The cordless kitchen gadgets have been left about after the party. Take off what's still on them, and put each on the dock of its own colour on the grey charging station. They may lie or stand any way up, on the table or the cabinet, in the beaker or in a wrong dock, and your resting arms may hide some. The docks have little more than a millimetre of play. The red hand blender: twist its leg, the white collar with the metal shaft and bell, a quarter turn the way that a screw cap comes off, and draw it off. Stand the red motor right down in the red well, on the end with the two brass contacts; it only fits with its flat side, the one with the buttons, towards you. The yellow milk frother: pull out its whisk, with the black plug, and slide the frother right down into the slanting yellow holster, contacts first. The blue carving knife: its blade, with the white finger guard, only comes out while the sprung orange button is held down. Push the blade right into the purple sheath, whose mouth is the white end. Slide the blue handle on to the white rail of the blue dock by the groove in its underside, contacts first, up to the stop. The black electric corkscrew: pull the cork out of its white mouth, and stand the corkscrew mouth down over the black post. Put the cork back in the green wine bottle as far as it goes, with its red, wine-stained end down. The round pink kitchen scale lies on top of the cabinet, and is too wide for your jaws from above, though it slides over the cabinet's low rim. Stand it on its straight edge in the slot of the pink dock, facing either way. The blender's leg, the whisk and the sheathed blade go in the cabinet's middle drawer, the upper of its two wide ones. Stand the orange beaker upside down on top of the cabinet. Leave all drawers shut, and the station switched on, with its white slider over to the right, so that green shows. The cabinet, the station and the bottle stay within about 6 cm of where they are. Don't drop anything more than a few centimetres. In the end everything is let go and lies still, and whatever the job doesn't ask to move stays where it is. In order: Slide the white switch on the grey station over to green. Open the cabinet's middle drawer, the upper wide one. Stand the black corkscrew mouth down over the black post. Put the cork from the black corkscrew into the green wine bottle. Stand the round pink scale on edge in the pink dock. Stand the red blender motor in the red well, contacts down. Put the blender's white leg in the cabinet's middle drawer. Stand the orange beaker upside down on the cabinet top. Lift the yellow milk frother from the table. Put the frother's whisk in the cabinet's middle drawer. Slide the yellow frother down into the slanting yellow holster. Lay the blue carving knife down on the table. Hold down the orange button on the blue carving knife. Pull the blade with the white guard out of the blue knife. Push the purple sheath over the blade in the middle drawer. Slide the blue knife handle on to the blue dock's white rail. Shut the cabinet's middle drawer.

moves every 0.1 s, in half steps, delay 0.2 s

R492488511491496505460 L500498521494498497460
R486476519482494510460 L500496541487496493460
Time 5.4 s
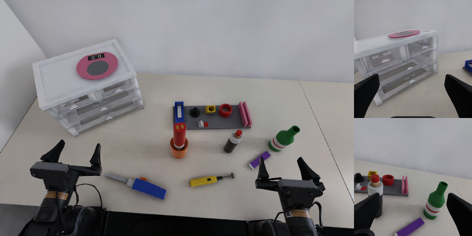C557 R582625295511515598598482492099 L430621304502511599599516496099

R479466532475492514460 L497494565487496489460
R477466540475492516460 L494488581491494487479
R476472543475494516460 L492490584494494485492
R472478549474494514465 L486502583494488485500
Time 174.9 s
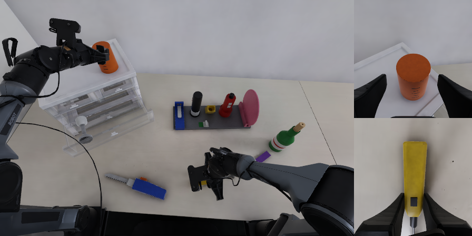C557 R536674289501600499483501598026 L434592377513550586599501485077

R504504498500500500476
R502504499
hold
R502488499
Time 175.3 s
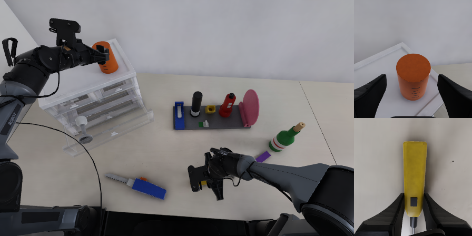C557 R536674289501600500483500598026 L434592377513550586599501485077

R500472500
R500456500
R498440501
R496438505
R496440505
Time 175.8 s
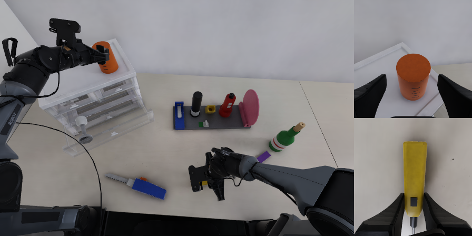C557 R537670289501600499483501598026 L434592377513550586599501485077

R496458505
R495472503
R496482505
R494484506
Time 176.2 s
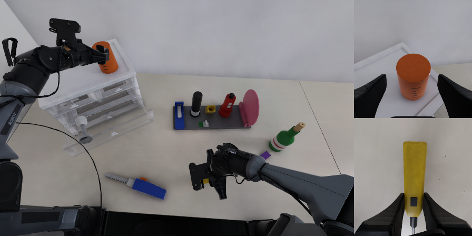C557 R537665289502600499483501598026 L434592377513550586599501485077

R494484506
R494484506
R494486506
R496492502
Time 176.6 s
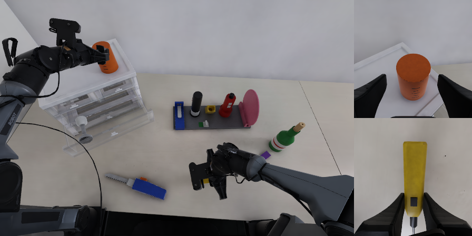C557 R537664289501600500483501598026 L434592377513550586599501485077

R498496501
hold
hold
hold
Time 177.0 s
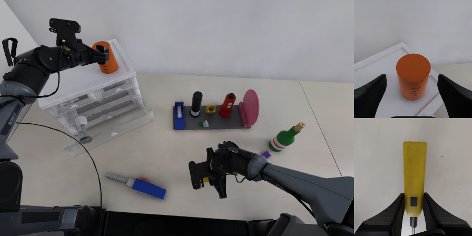C557 R536663289501600500483500598026 L434592377513550586599501485077

R490490510501508506490 L506504481501500497466
R479478521501516513490 L513508461502498495466
R471470530499522519490 L530516447500500488479
R466466533496526523490 L551520442500502484500
R468470529495524521490 L556522449500504484500
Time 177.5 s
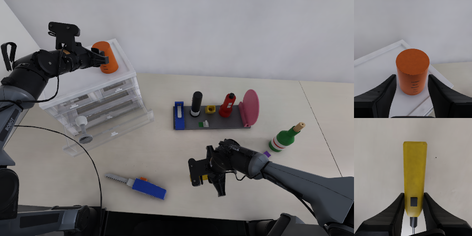C557 R534660292496600501489499599026 L435594372513550586599499486044

R470470528495522521490 L563524454498504480500
R470472528495522521490 L568526458498506480500
R470472528495522521490 L571526459500506479500
R468472529494524522490 L569528455500506479500
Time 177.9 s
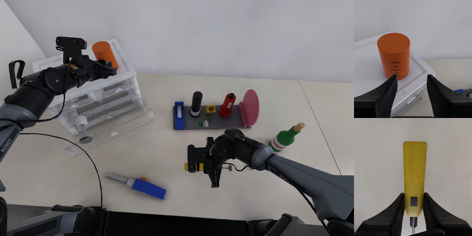C557 R529655298485599501503499600026 L445598363519549585598491483043

R468472529494524522490 L569528451500506479500
R470474528494524522490 L564528451500506479500
R469474531494524522490 L567528452499506478500
R470472533494524522490 L569530455499508478500
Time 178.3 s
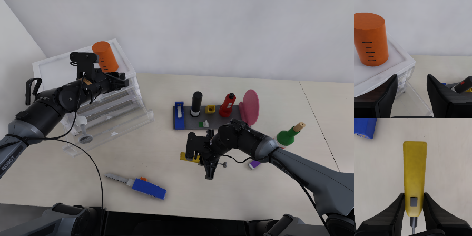C557 R524649303473596502515502599026 L456603355527548584596481480043

R470472533494524522490 L570528457499508478500
R468472534494526522490 L569530455499508478500
R468472534494526522490 L567530452499508478500
R469472535494526522490 L564530451499508478500
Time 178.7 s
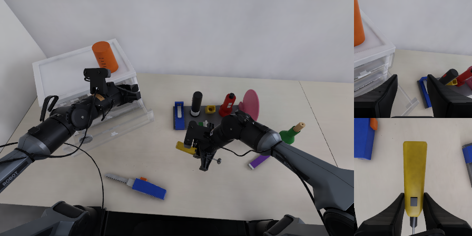C557 R520644308463593505526506596026 L467608348536545582592471475043

R469470535494524522490 L557530446499508478500
R468470538493526524490 L551530440499508478500
R470470537493524524490 L548530437500510479500
R468468541493526524490 L553524439500514479500
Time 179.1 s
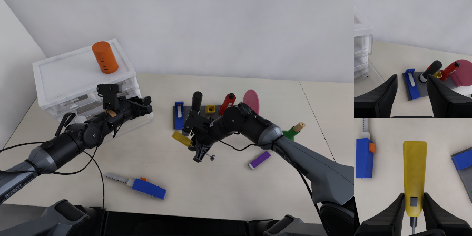C557 R515639313454588508537511592026 L477614339545542579587459472043

R465464544494528526490 L561518441500516479500
R469468540495526523490 L555512451502514483500
R469462547494530526490 L551502468502512487500
R465458556496532530490 L547496481500508488500
